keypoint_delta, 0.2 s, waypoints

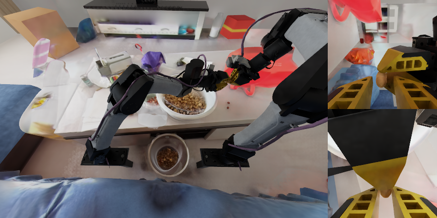R 321 345 380, -42 91 7, 16 0 99, 15. L 295 349 382, 100 1 1, 1 -100 1, 27. Camera 980, -1 84 55, 100 1 0

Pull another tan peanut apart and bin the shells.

R500500500501500504499500495 L501501502500497500500506500
